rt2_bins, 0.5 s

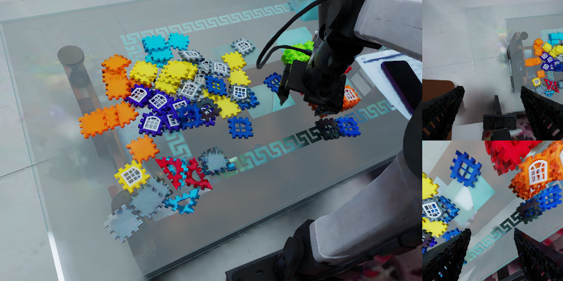R 284 -380 67, 5 -11 -99, -62 -78 6, 73. L 274 272 318, 49 1 -87, -1 -100 -2, 94. Camera 44 -6 543, 39 -30 -87, -34 -93 16

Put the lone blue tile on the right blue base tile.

0 182 122 122 112 105 50 46 128 128 128 128 128 128 0
